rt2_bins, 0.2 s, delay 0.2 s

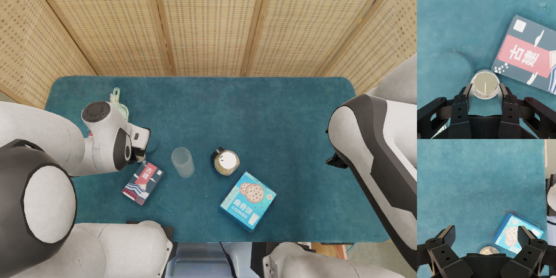R 326 -256 302, -3 3 -100, -100 5 3, 85. L 301 349 61, 0 -1 -100, -100 2 0, 36. Camera 77 41 875, 36 5 -93, 14 -99 0

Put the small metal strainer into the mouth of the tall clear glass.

0 128 128 128 128 128 128 0 128 128 128 128 128 128 147
